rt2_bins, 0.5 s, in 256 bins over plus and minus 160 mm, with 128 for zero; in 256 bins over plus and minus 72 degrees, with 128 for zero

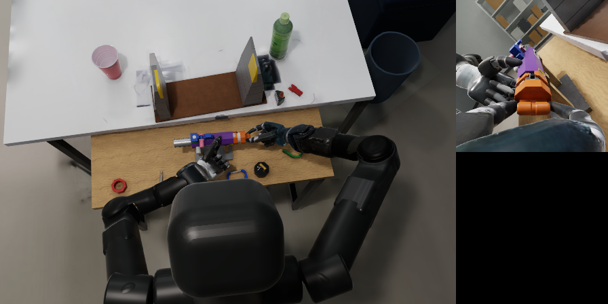R 447 -107 64, -1 99 -11, 72 -7 -69, 31, tips -20 94 157, -25 148 172, -25 101 110, -42 106 103, -57 111 98. L 448 -17 65, 86 -52 0, 3 5 -100, 41, tips 7 89 166, 4 142 182, 26 102 112, 42 102 104, 58 110 101. Camera 7 -12 1219, 32 -2 -95, -11 -99 -1

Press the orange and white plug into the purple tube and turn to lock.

0 128 132 127 128 128 128 255 128 128 128 128 128 128 128 128 128 128 128 128 128 128 128 128 128 128 128 128 128 255 128 128 128 128 128 128 128 128 128 128 128 128 128 128 128
